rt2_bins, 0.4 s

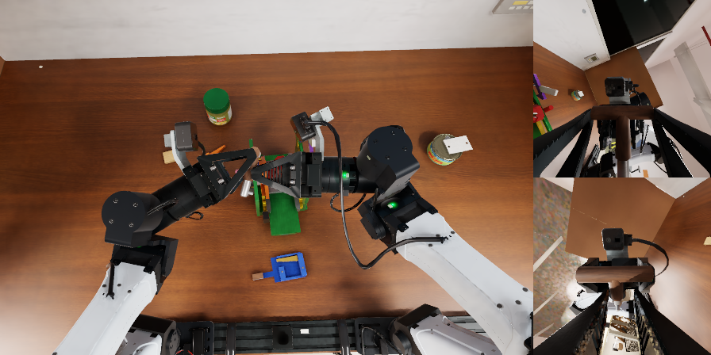R 257 41 310, 4 100 0, 37 -2 -93, 33. L 279 55 326, 44 -88 19, -39 1 92, 71. Camera 67 31 785, 36 0 -93, -2 -100 -1

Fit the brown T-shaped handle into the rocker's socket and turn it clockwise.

0 129 128 128 128 128 128 166 128 128 128 128 128 128 176
